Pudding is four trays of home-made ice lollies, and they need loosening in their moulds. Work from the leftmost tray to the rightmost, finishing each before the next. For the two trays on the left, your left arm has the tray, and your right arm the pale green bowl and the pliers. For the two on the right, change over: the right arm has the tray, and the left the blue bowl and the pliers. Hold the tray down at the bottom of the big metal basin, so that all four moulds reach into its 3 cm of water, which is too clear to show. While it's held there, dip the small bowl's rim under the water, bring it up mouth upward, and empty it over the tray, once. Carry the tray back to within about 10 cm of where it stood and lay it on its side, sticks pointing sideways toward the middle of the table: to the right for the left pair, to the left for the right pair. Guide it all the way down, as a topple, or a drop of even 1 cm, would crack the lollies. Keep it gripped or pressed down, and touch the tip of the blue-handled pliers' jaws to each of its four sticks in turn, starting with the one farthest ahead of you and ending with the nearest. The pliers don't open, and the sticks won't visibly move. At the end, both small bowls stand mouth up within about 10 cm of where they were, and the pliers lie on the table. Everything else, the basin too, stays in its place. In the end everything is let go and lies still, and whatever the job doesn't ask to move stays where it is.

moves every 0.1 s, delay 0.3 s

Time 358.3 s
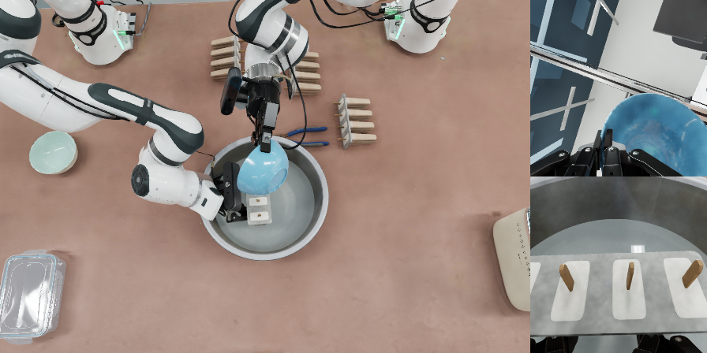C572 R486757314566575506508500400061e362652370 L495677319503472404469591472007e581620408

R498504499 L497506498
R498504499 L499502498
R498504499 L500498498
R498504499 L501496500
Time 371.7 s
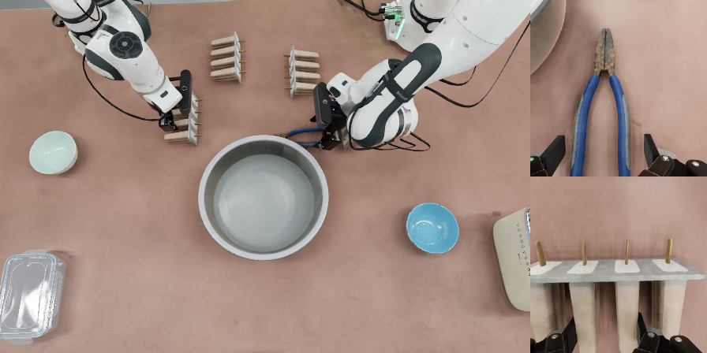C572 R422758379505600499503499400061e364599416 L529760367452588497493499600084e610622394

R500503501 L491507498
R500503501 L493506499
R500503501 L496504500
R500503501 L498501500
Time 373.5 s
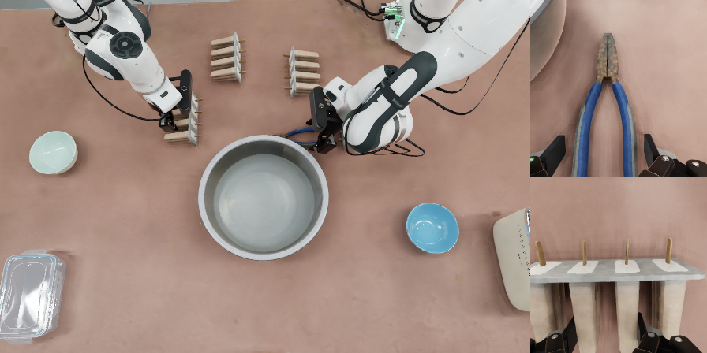C572 R422758379505600499504499400061e365599416 L525762366450587498494499600084e609625392

R500503501 L502500503
R500503501 L501500502
R500503501
R500503501
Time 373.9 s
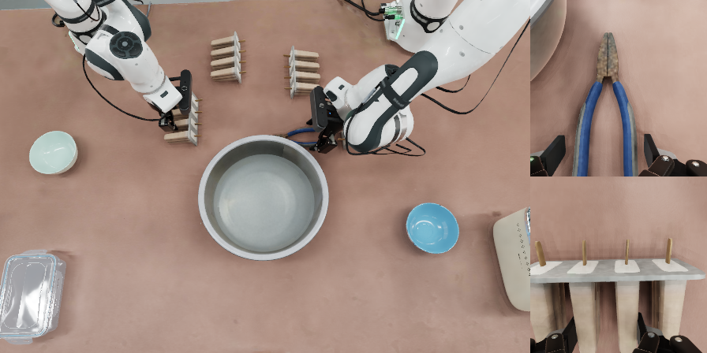C572 R422758379505600499504499400061e365599416 L526762366450587498494499600084e609625392

R500503501
R500503501 L500500500500500500470
R500503501 L500500500500500501470
R500503501 L500500500500500501472
R500503501 L500500500500500500489
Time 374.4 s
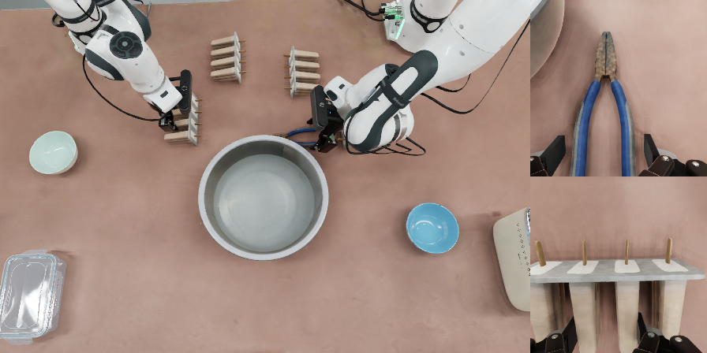C572 R422758379505600499504499400061e365599416 L526762366451587498494499600082e610624392

R500503501 L499501499500500500489
R500503501 L497501498499500500489
R500503501 L497501498
R500503501 L497501499
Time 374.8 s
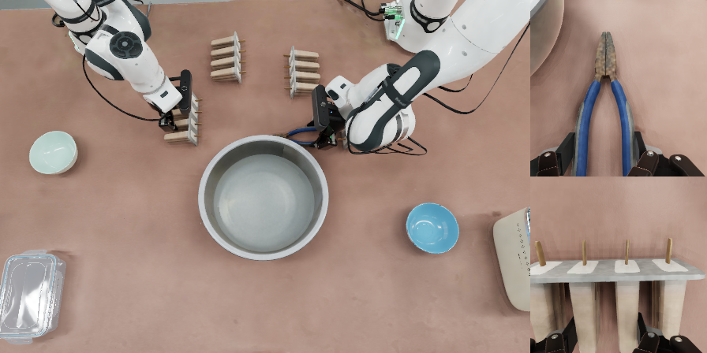C572 R422758379505600499504499400061e365599416 L527761367450587498494499600065e610624392

R500503501 L497500499
R500503501 L498500499
R500503501
R500503501
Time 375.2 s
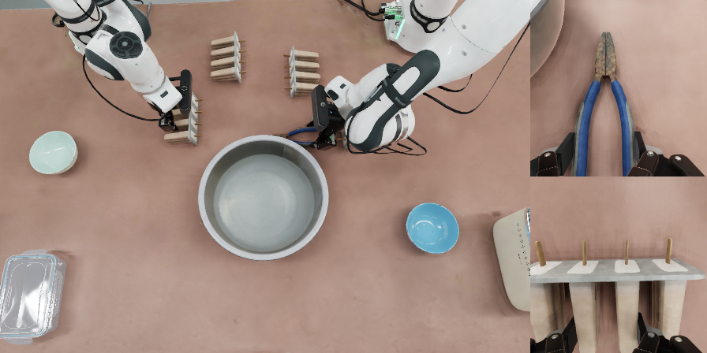C572 R422758379505600499504499400061e365599416 L527761366450587498494500600065e610624392

R500503501 L499499500
R500503501 L499498500
R500503501 L498491500
R500503501 L498485500
R500503501 L493475500498500501490
R500503501 L489466501496500501490
R500503501 L480462503493500501490
R500503501 L474461507490499502490
R500503501 L469464510489497502490
R500503501 L468467512489495503490
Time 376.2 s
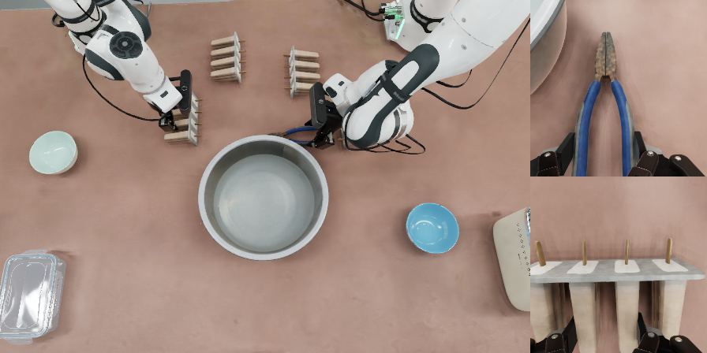C572 R422758379505600499504499400061e365599416 L523756366449586496497504600065e610621395

R500503501 L471468513493492505490
R500503501 L473469512496490506490
R500503501 L472467512501487508490
R500503501 L469466513505484510490e517495503
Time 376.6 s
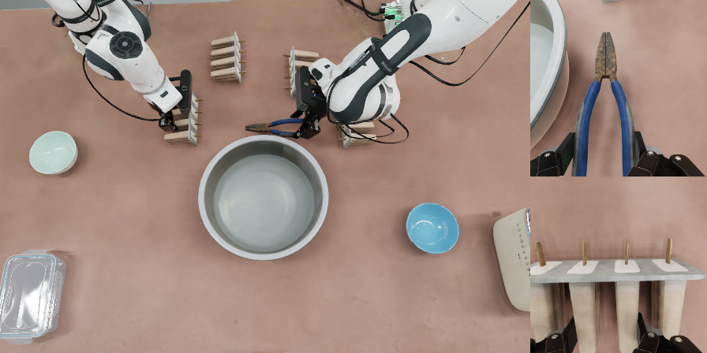C572 R422758379505600499504499400061e365599416 L512748368447583486498515599065e609617399

R500503501 L466465513510482510490e510496503
R500503501 L463467514513482510490
R500503501 L467475511515484507490
R500503501 L470481507515485505490
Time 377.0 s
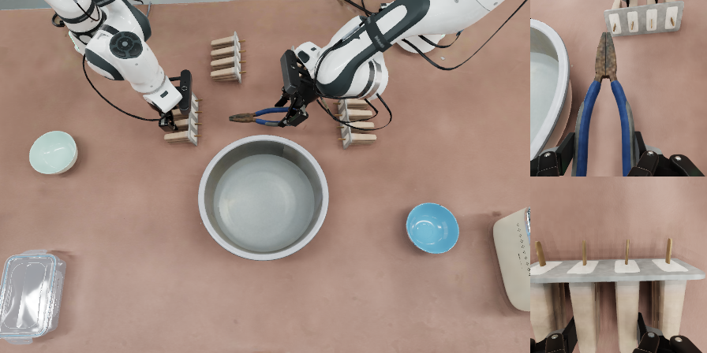C572 R422758379505600499504499400061e365599416 L499737373441578479485515598065e612614401

R500503501 L475487502512488501490
R500503501 L478488498509492499490
R500503501 L480488494506495497490
R500503501 L482486491504497496490
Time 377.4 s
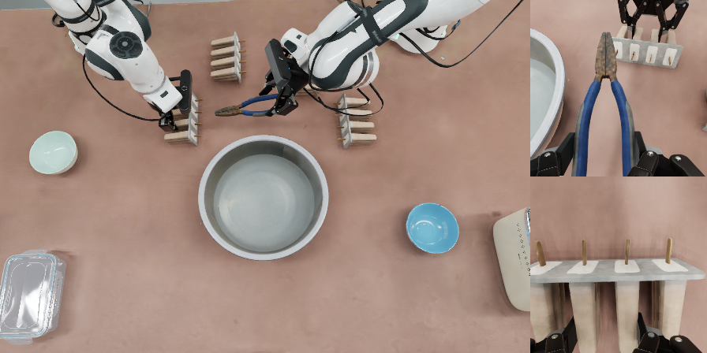C572 R422758379505600499504499400061e365599416 L491732378440577481472502596065e611613403

R500503501 L484487490503498494490
R500503501 L490492492503500491490
R500503501 L495498493503501489490
R500503501 L493501494505502489490
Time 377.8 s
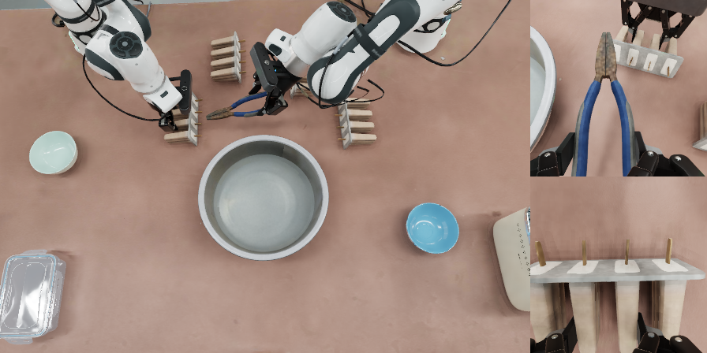C572 R422758379505600499504499400061e365599416 L484731377444582485467495594065e604612406

R500503501 L489503492506502489490
R500503501 L484503489506503489490
R500503501 L481502487506504488490
R500503501 L480502487507505487490
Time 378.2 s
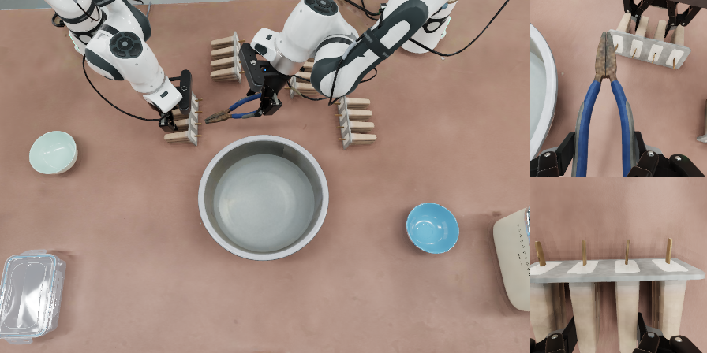C572 R422758379505600499504499400061e365599416 L485732377457589486468500595065e605612405

R500503501 L480503487507506485490
R500503501 L479504488507507485490
R500503501 L479504489506507486490
R500503501 L480504491506506488490
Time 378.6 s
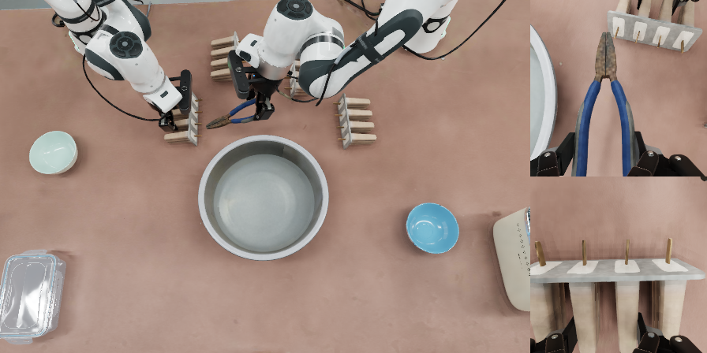C572 R422758379505600499504499400061e365599416 L484733374472595490473502596065e604616401

R500503501 L483504492506504491490
R500503501 L486505492505502494490
R500503501 L489504493504500497490
R500503501 L491503493504499499490
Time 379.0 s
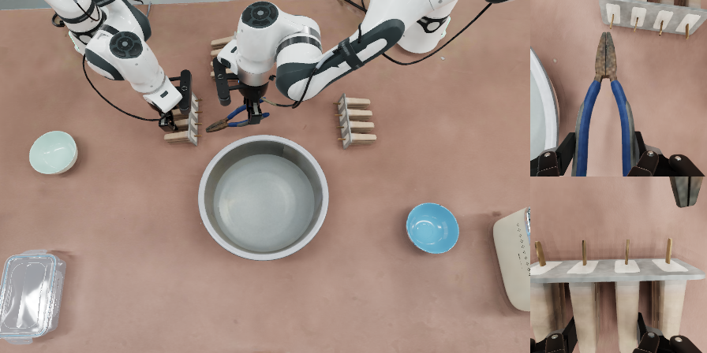C572 R422758379505600499504499400061e365599416 L481734372489599495482503598065e598623397

R500503501 L493502494503499500490
R500503501 L494502495503499500490
R500503501 L494501496503499500490
R500503501 L494501497
